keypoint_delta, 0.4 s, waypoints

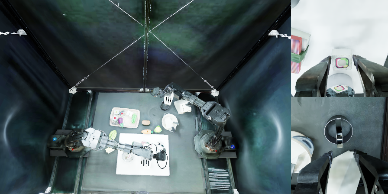R 194 1135 510, 0 100 0, 19 0 98, 37. L 20 1197 114, -3 100 0, -1 0 -100, 36. Camera 1240, 2 90 43, 100 -2 0

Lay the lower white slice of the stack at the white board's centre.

R500500500501500505499500496 L500497498501499510501500489
